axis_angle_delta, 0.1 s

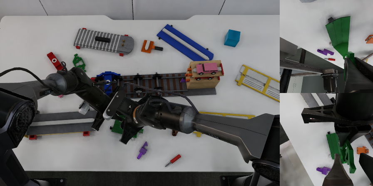R 211 39 141, 18 31 -93, 88 -48 1, 41. L 232 71 90, -30 -54 -79, 87 -49 1, 8. Camera 11 5 845, 38 0 -92, -2 -100 -1

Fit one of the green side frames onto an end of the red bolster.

right position: 0.0 -0.3 -0.2; rotation: -0.54 0.30 -0.78 0.2; gripper: 0.0
left position: 0.0 0.0 0.0; rotation: 0.13 0.04 -0.99 0.1; gripper: 0.0
